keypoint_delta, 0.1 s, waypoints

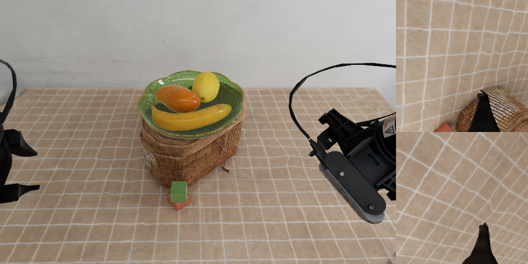R 223 311 264, -11 88 45, -59 -43 68, 56. L -268 306 242, 0 85 53, -16 -52 84, 48. Camera 516, 1 67 74, 100 -1 0

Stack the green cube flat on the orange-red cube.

R522500481492502500498491510 L500500501500499503502503495
